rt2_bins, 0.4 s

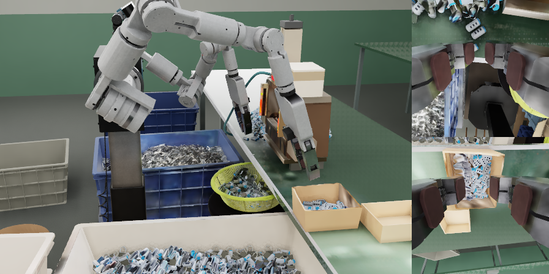R 594 -517 174, 34 8 -94, 0 100 8, 52. L 563 224 51, 25 2 -97, 10 -99 1, 30. Camera 84 -1769 769, 13 93 -34, 99 -14 0

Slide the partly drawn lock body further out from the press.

0 128 128 128 128 128 128 121 127 131 126 128 127 129 173
